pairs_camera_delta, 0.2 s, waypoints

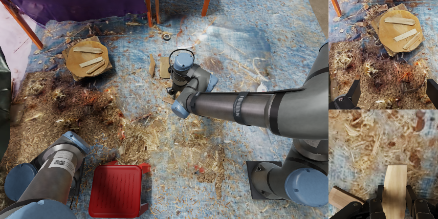R 80 -89 884, 1 33 94, 98 -20 6, 33. L -535 -174 432, 0 -13 99, 100 -2 -1, 87. Camera 821, -1 -33 -95

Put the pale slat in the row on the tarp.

R: position x=+0 y=-1 z=-3 rotation rx=-0.1 ry=+0.0 rz=+0.0 grip=-32 | L: grip=+1
